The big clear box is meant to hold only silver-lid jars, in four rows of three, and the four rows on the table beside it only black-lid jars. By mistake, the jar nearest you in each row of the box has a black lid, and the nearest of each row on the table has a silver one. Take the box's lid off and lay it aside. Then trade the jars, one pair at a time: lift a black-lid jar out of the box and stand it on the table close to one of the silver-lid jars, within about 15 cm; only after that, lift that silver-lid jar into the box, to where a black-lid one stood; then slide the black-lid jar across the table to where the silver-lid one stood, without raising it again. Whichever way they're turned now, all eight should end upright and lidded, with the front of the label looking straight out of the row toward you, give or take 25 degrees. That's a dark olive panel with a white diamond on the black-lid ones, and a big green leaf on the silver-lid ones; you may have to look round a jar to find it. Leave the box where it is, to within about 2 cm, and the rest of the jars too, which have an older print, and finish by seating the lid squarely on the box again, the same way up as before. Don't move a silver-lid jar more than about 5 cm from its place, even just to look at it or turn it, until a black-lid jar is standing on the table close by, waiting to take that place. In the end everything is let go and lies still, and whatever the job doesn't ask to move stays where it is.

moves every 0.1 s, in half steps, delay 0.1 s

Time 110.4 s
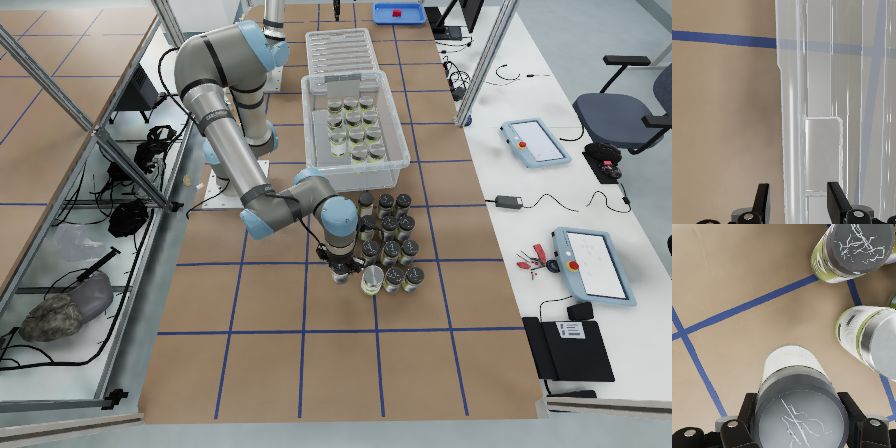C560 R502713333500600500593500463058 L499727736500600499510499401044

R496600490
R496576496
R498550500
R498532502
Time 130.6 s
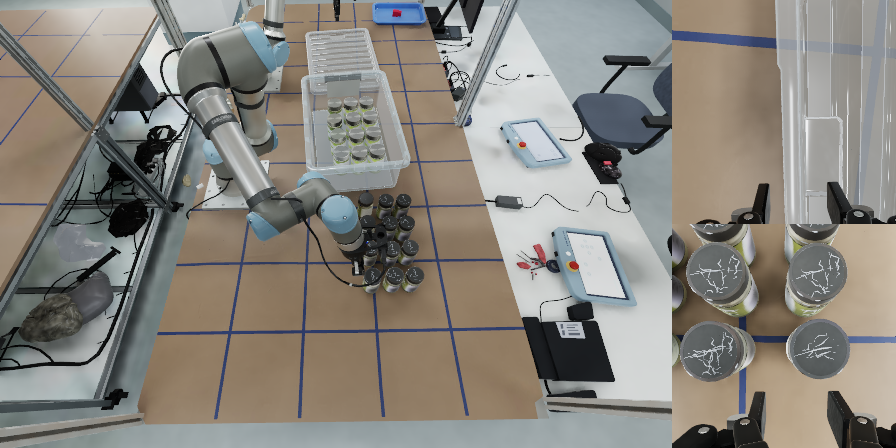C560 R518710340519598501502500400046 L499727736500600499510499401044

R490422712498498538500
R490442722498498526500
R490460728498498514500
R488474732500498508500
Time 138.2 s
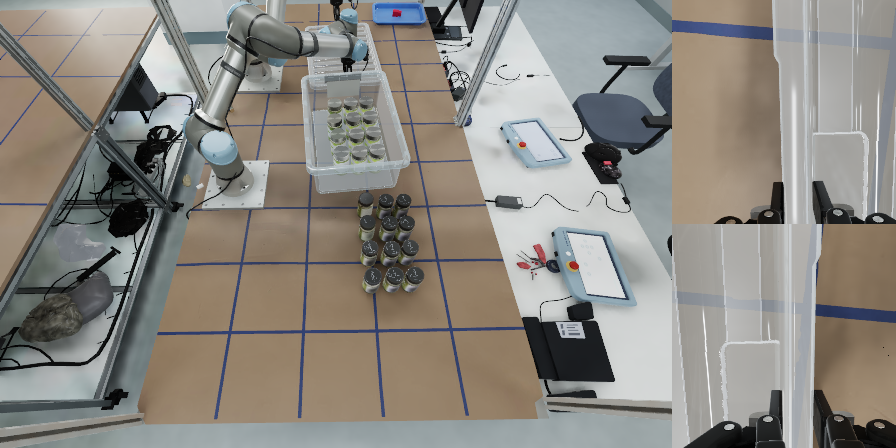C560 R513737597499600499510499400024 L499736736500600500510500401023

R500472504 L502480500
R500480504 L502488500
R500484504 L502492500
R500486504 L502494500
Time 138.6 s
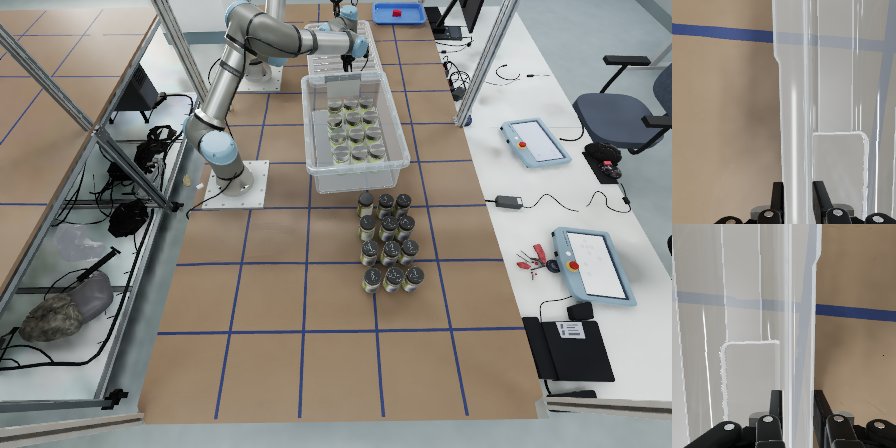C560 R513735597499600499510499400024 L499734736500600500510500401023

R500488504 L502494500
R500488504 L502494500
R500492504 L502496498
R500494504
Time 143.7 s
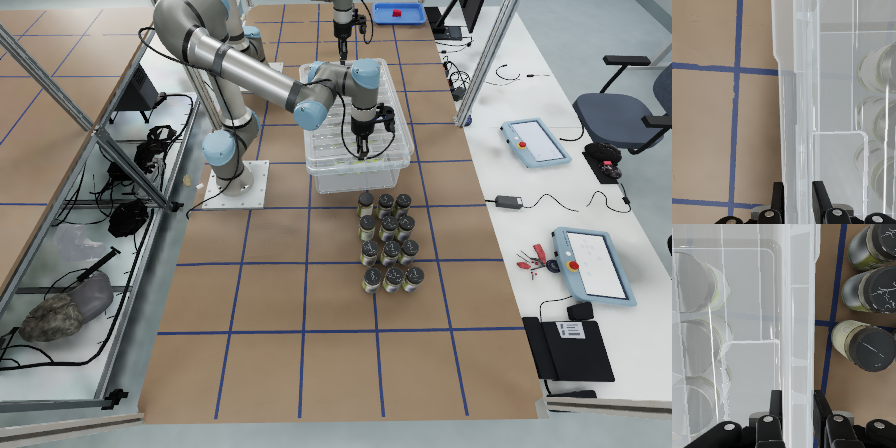C560 R521696432501600499510499400024 L506695571500600500510500401023

R496554494 L500550488
R496548500 L500544494
R496536502 L500532496
R496526502 L500522496
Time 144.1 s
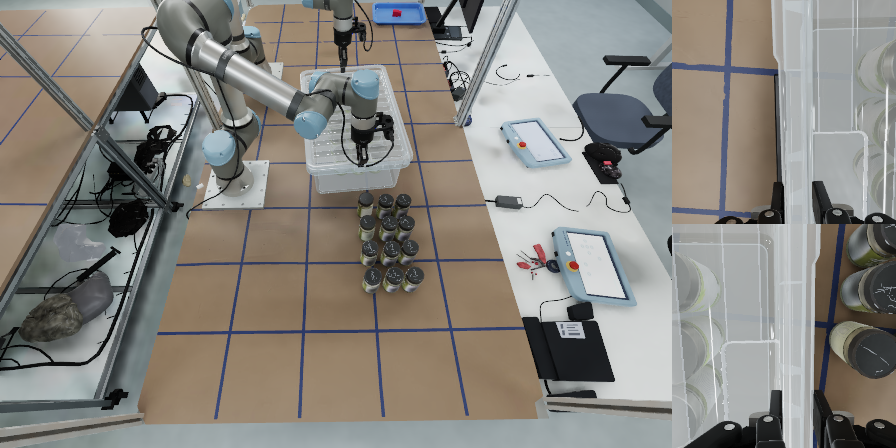C560 R521701430501600499510499400024 L506701569500600500510500401023

R498518502 L500514498
R498512502 L500508498
R498510504 L500506498
R498508504 L500504498
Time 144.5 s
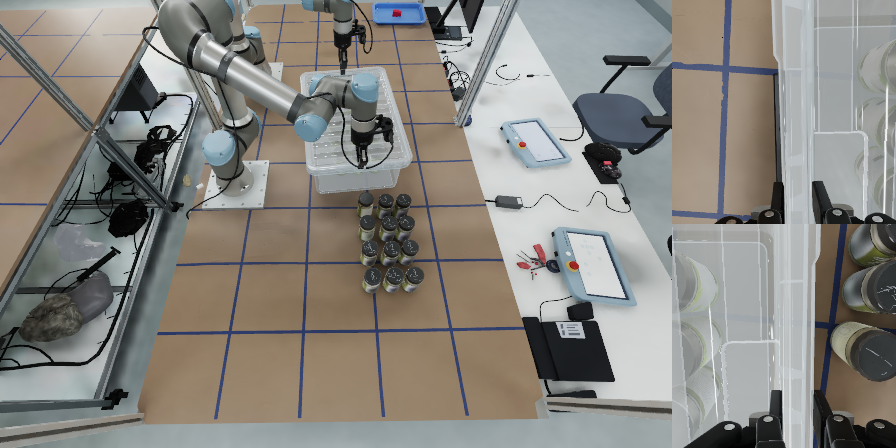C560 R521703430501600499510499400024 L506703569500600500510500401023

R496506504 L500504498
R496506504 L500504498
R496506504 L500504498
R496506504 L502504498
R498506502 L502504498
R498506502 L502504496
R498506502 L500502496
R498506502 L500502498
R498506504
R498506504
R498504504502498502521 L500502498498500502521
R498504504502498502521 L500500498498500502521
R498504502502498502521 L500500498498500502521
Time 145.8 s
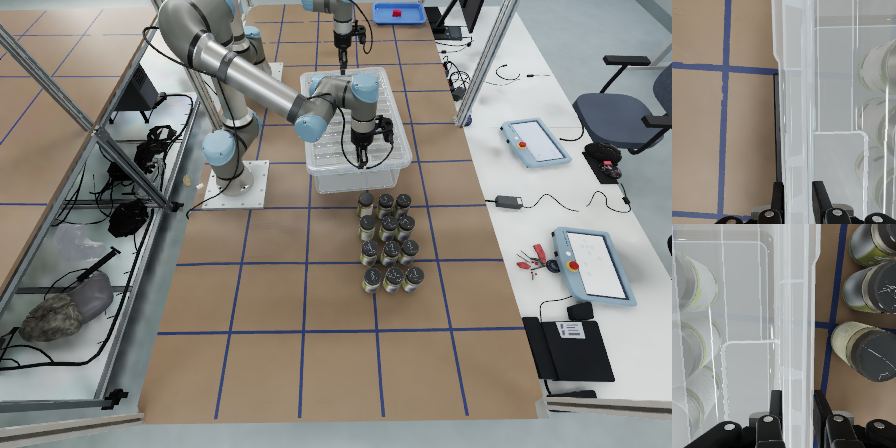C560 R521704430500600499510499400024 L506703569500600500510500401023

R498502502502500502521 L500500496498500500521
R498500500500500500513 L502498498500500500520
L502498500500500500505
R498486498 L502484500
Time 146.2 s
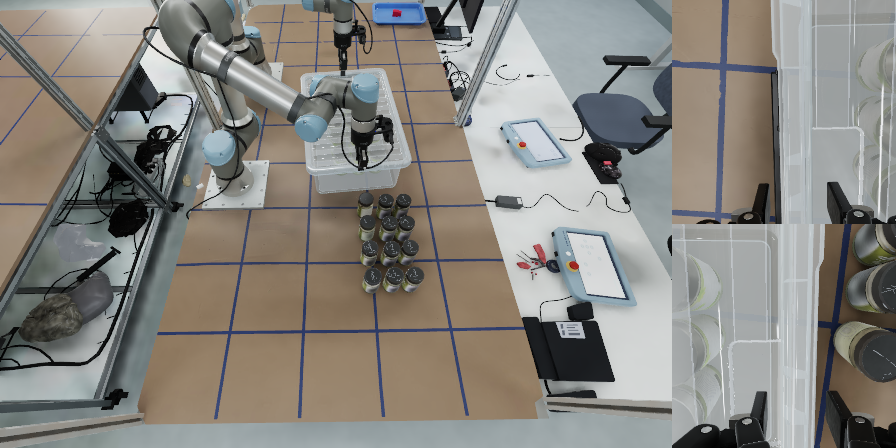C560 R520704431500600500510500401044 L506703568500600500510500401044

R498472498 L502470500
R498434498500500500540 L502434502500500500540
R500400498500500500540 L502400502500500500540
R500382500500500500540 L502382502500500500540
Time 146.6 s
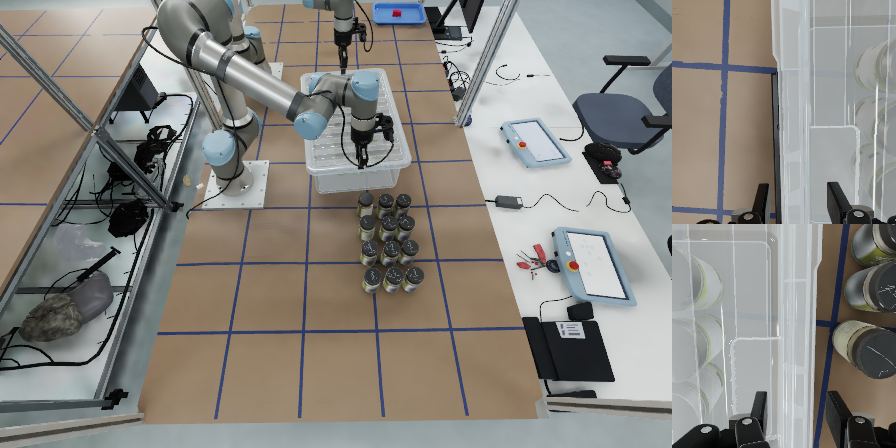C560 R520700431500600500510500401045 L506700568499600500510500401044

R500376500500500500540 L500376502500500500540
R498394500500500500529 L500394502500500500535
R498414500500500500515 L500416502500500498520
R498444500 L500444502500500498506
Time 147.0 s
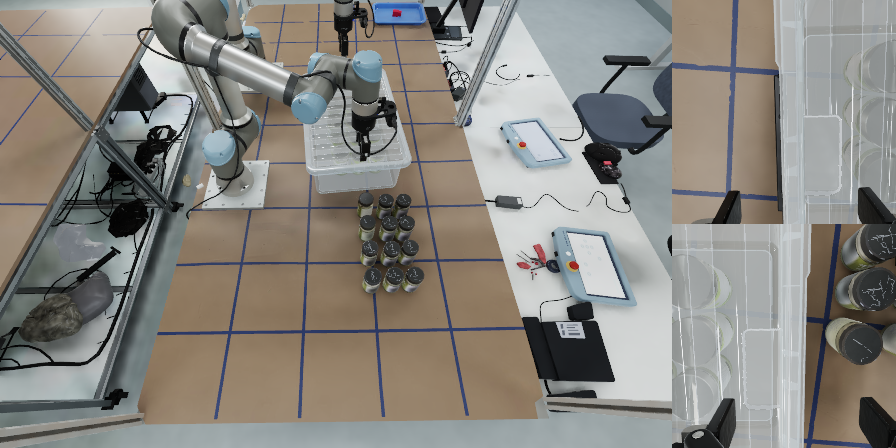C560 R520687431500600500511500401085 L506686568499600500510500401083

R498466500 L500466500
R500482498 L500480500
R500490498 L502490500
R500494498 L502494500
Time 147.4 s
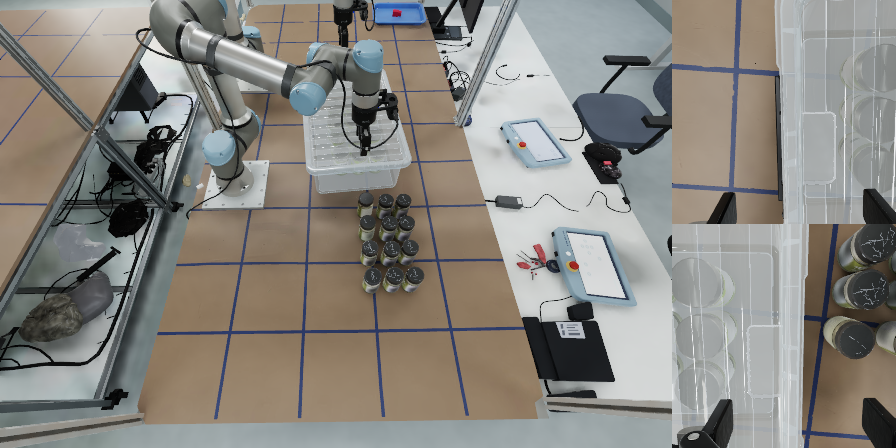C560 R520682431500600500511500401088 L506681568500600499510500401087

hold
hold
hold
hold
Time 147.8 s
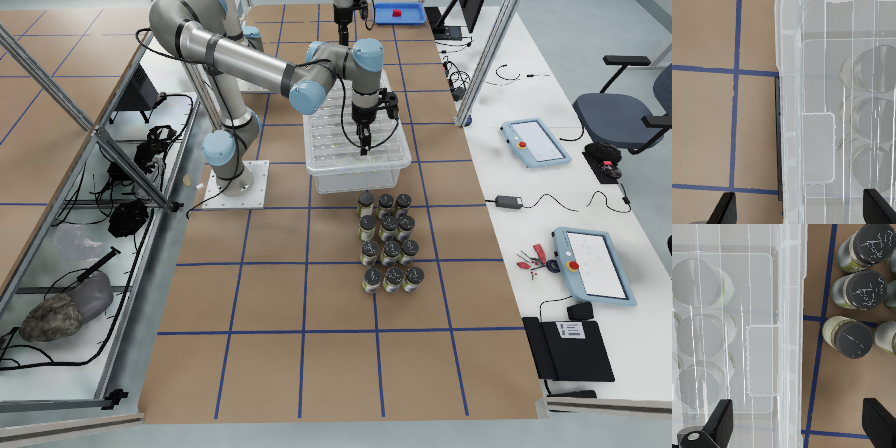C560 R520681430500600500511500401088 L506680568500600499510500401087

hold
hold
hold
hold
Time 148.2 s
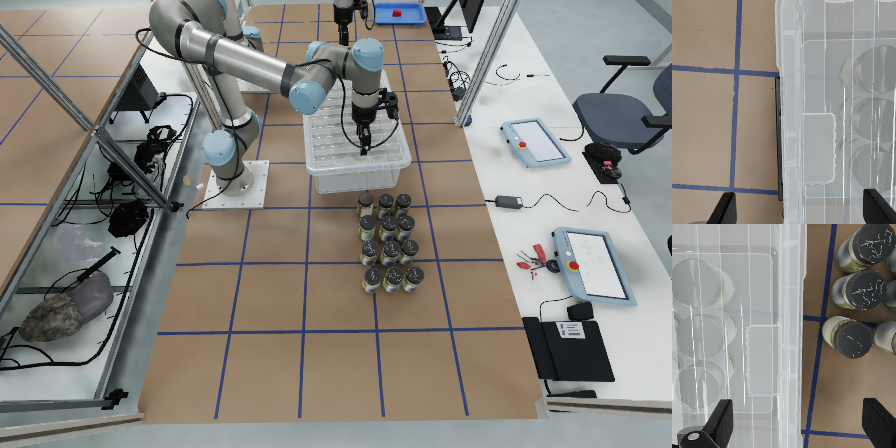C560 R520681430500600500511500401088 L506680568500600500510500401087

hold
hold
hold
hold
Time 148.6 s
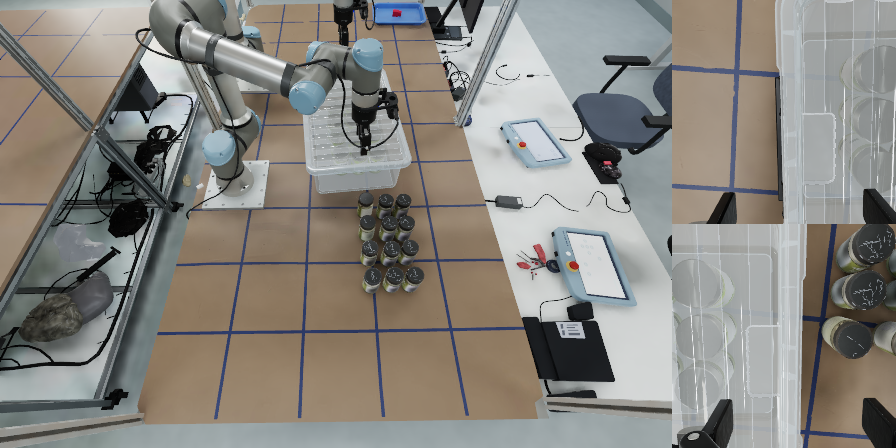C560 R520681430500600500511500401088 L506680568500600500510500401087

hold
hold
hold
hold
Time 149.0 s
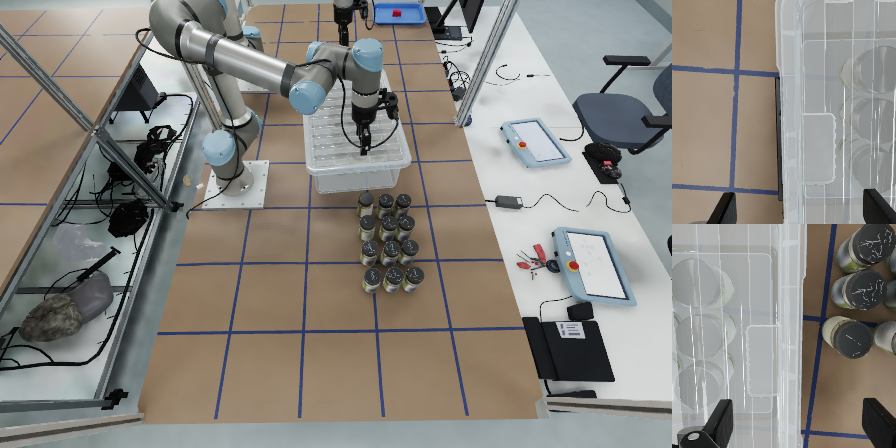C560 R520681430500600500511500401088 L506680568500600500510500401087

done
